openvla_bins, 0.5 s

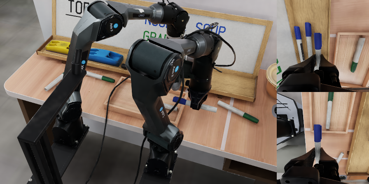R 178 37 946, 0 73 68, 32 -64 69, 16. L 128 -89 1107, 5 66 75, -31 72 -62, 15. Camera 765, 0 -73 -68

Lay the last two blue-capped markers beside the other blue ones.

128 129 128 128 127 128 0 140 128 129 129 130 127 0
